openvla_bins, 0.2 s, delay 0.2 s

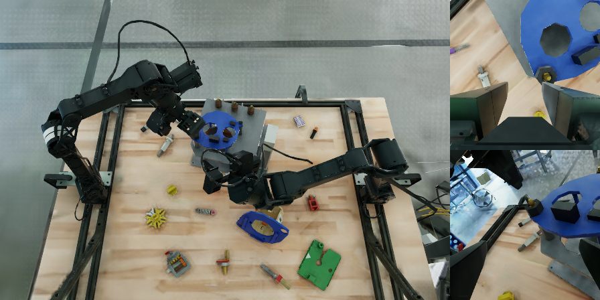R -24 28 891, -64 -53 56, 75 -25 62, 80. L -121 -87 928, 22 33 92, 72 58 -38, 38. Camera 1023, -1 -43 -90

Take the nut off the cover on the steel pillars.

128 128 128 128 128 128 255 131 133 129 128 130 142 117
